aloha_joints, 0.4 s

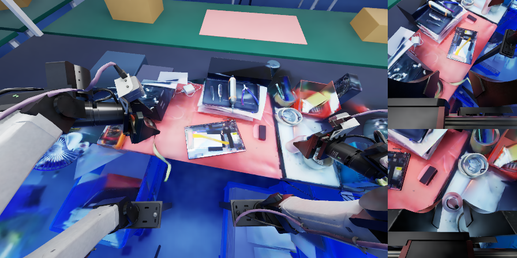R joints -63 88 46 -31 -56 -69, 236 -423 68, 82 23 -53, 27 -96 -1, 53. L joints 7 69 58 -51 57 56, 265 135 195, 36 -80 -48, -91 -42 2, 80. Camera 44 5 542, 48 0 -88, -2 -100 -1
[0.127, 1.210, 1.017, -0.883, 0.996, 0.978, 0.92, -1.101, 1.530, 0.808, -0.548, -0.982, -1.203, 0.61]

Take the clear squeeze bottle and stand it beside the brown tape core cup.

[0.127, 1.210, 1.017, -0.882, 0.996, 0.978, 0.92, -1.102, 1.530, 0.806, -0.546, -0.984, -1.203, 0.88]
